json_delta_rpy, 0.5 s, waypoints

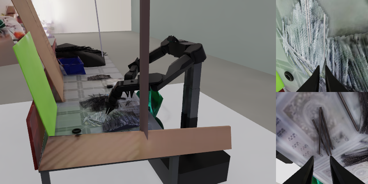R 398 -137 58, -1 0 -100, 73 -68 0, 30. L 649 100 48, 42 -10 -90, -88 20 -43, 10. Camera 995 1683 795, -33 -88 -34, -94 35 0

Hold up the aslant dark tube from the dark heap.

{"right": {"position": {"x": -2.9, "y": 3.5, "z": -13.0}, "rotation": {"roll": 0.5, "pitch": -0.2, "yaw": -1.1}, "grip": 0.16}, "left": {"position": {"x": 6.8, "y": -5.2, "z": -10.7}, "rotation": {"roll": -0.6, "pitch": -2.2, "yaw": 0.5}}}
